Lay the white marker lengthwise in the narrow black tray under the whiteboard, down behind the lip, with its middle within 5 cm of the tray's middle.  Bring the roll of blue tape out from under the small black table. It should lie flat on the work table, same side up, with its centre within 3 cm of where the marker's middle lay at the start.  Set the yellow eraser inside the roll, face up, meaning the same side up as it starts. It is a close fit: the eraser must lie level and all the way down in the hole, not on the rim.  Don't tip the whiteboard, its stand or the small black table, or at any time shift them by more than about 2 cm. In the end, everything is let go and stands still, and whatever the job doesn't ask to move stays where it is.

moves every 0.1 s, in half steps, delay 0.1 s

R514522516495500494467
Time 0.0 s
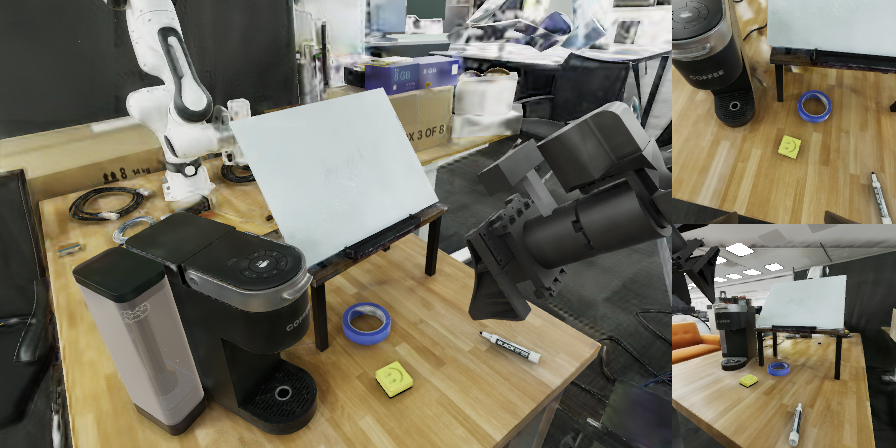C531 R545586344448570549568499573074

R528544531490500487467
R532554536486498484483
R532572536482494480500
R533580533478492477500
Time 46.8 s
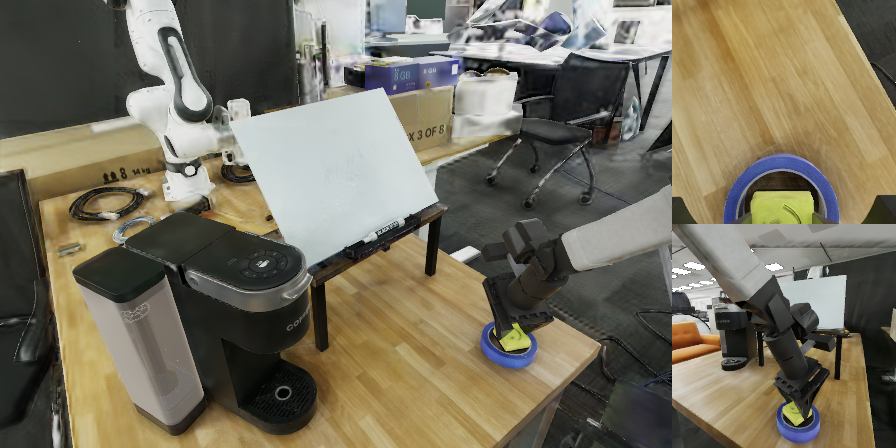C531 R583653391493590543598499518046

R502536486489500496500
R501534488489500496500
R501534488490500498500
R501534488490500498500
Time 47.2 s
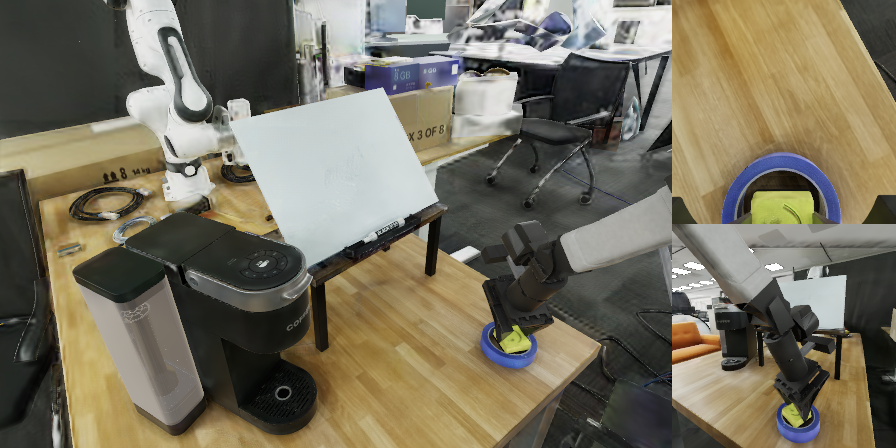C531 R583654390494591542598499518046

R502526490492500497500
R500512496
hold
R498498505
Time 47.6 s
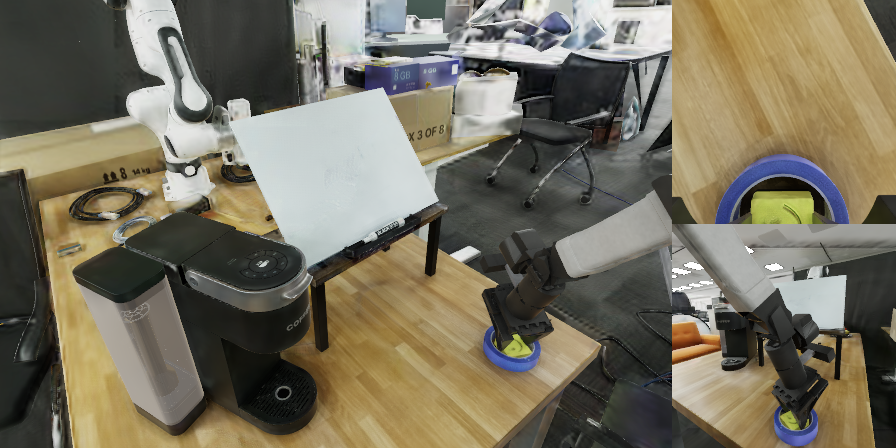C531 R583657388495592539598498518046

R498498505
R498498505
R498498505
R499500503
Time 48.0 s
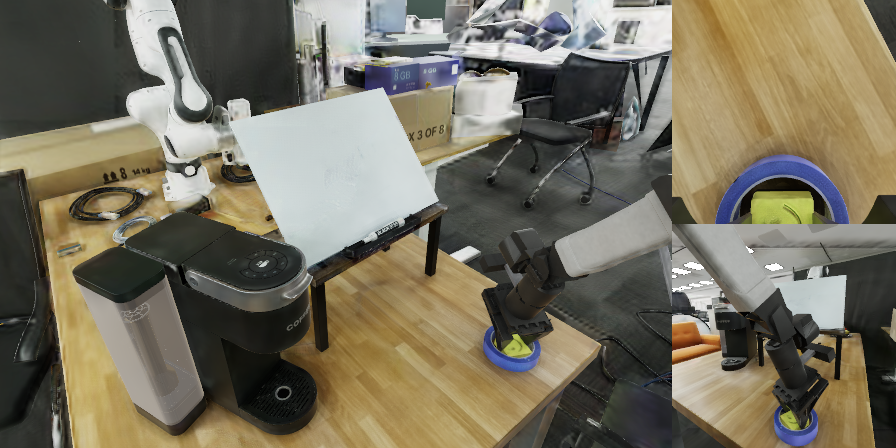C531 R583657388495592538598498518046

hold
hold
R501500502500500500514
R501500502500500500509
hold
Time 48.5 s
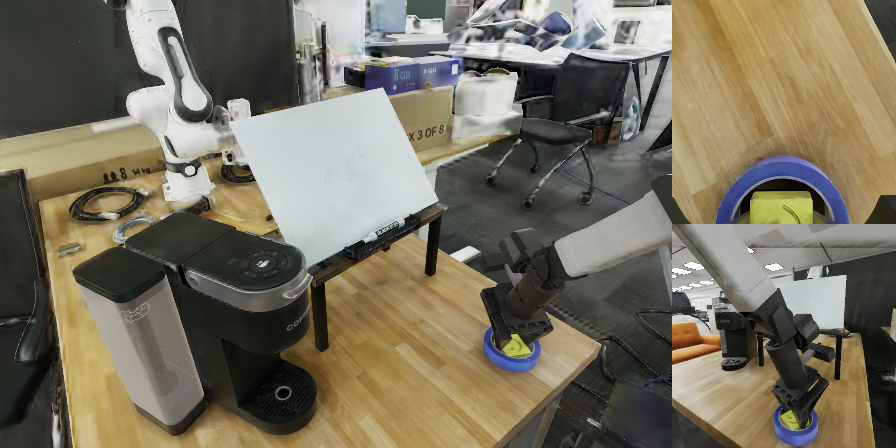C531 R583657389495592538598498518054

hold
hold
hold
hold
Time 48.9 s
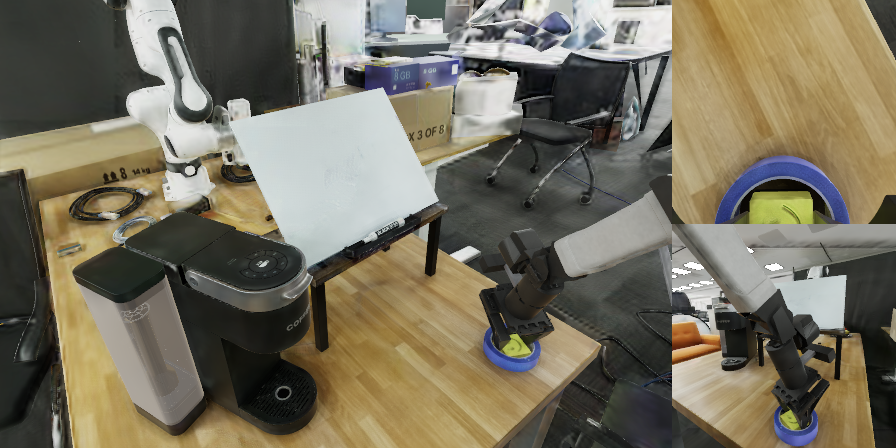C531 R583657389495592538598498518054

hold
R498482505505500502500
R496464511510500502500
R494434520518500505500
R491402528525500506500
R498370505525500506500
R506358475520500506500
R514374454512500503500
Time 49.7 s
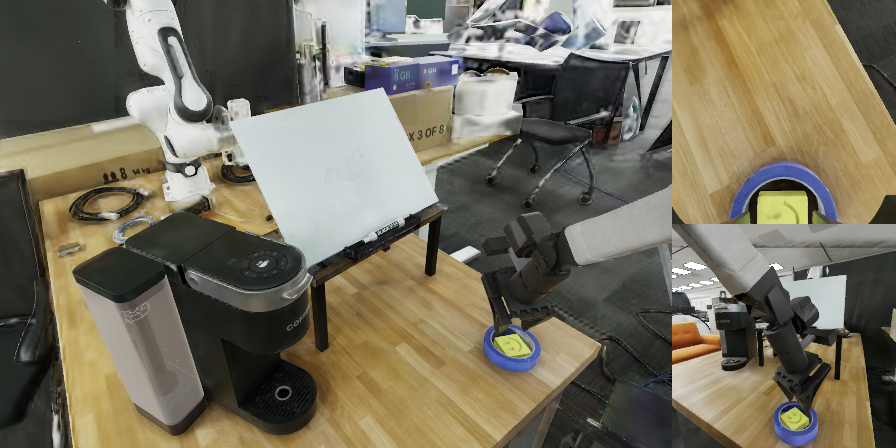C531 R583642391492588547598499518054

R516402444
R512448455
R507480468
R507498477
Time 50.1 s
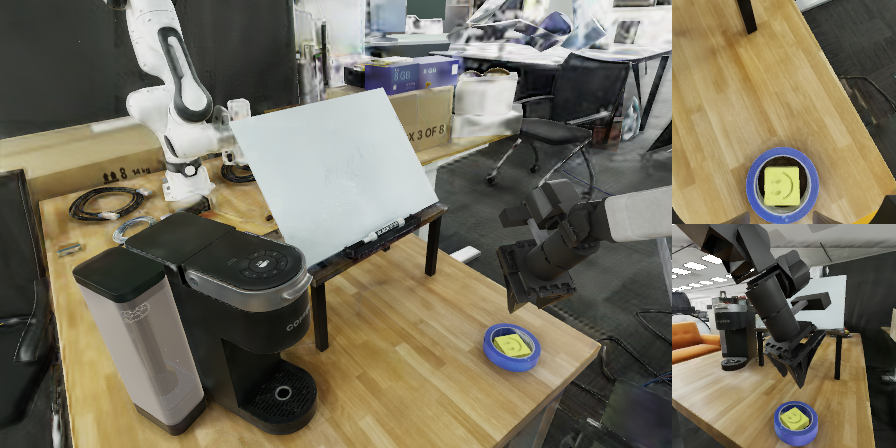C531 R584630387492586550598499518054

R507502477
R506500480
R506500480
R504496485
